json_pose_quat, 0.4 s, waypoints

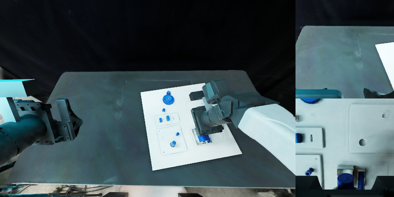R 351 -195 68, 18 2 -98, 18 -98 1, 30. L 338 258 233, 75 2 -67, 2 -100 -1, 74. Camera 232 14 552, 51 3 -86, 1 -100 -2
{"right": {"position": [0.351, -0.195, 0.068], "rotation": [0.005, -0.992, -0.088, -0.089], "gripper": 0.030}, "left": {"position": [0.338, 0.258, 0.233], "rotation": [0.008, -0.913, -0.009, -0.409], "gripper": 0.074}}

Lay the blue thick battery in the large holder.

{"right": {"position": [0.352, -0.194, 0.057], "rotation": [0.005, -0.993, -0.088, -0.079], "gripper": 0.019}, "left": {"rotation": [0.007, -0.913, -0.009, -0.408]}}
